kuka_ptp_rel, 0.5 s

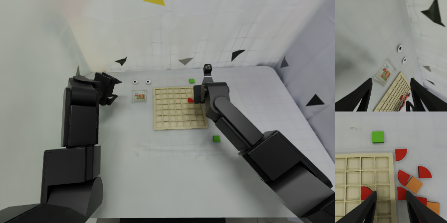R joints -21 12 39 -87 -17 -35 67, 593 -120 41, 53 0 -85, 2 -100 1, 45. L joints 16 -7 4 94 55 53 -61, 600 232 80, 60 -36 -71, 62 -36 70, 59. Torso joints 60. Base. Camera 220 24 555, 50 0 -87, 0 -100 0

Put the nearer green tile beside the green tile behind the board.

R: PTP_REL {A1 20.22, A2 7.36, A3 0.35, A4 -22.80, A5 8.58, A6 -6.12, A7 2.22}
R: GRIP(58.0)
L: GRIP(59.8)
